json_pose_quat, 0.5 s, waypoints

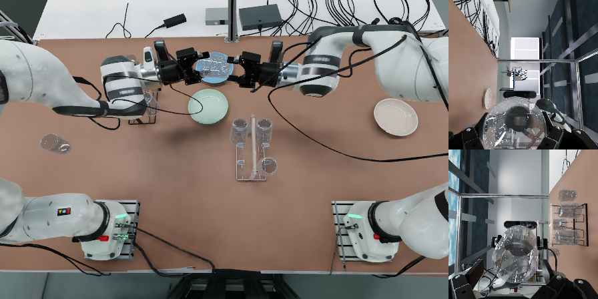R 480 32 349, 18 98 0, 1 0 -100, 88. L 509 92 345, 25 -97 0, 1 0 100, 80. Camera -10 29 936, 32 2 -95, 0 -100 -2
{"right": {"position": [0.480, 0.032, 0.349], "rotation": [0.705, -0.704, 0.063, -0.066], "gripper": 0.088}, "left": {"position": [0.509, 0.092, 0.345], "rotation": [0.701, 0.702, 0.091, 0.086], "gripper": 0.080}}

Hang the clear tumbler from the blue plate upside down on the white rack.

{"right": {"position": [0.489, 0.041, 0.345], "rotation": [0.705, -0.704, 0.066, -0.064], "gripper": 0.071}, "left": {"rotation": [0.701, 0.702, 0.090, 0.085], "gripper": 0.040}}
